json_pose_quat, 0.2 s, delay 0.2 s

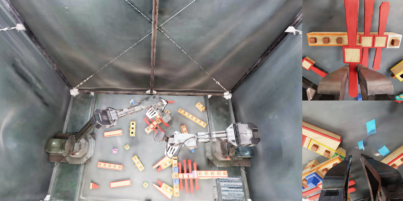R -2 -132 110, 0 1 -100, 88 -47 0, 12. L 220 -27 106, -1 1 -100, -71 71 1, 10. Camera -220 17 1235, 43 -1 -90, 2 -100 2
{"right": {"position": [-0.002, -0.132, 0.110], "rotation": [0.005, -0.858, -0.514, -0.003], "gripper": 0.012}, "left": {"position": [0.220, -0.027, 0.106], "rotation": [0.000, 0.382, -0.924, -0.007], "gripper": 0.010}}

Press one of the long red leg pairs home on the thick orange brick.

{"right": {"position": [-0.003, -0.134, 0.106], "rotation": [-0.001, -0.857, -0.515, 0.000]}, "left": {"position": [0.220, -0.033, 0.091], "rotation": [0.004, 0.376, -0.927, 0.003], "gripper": 0.000}}
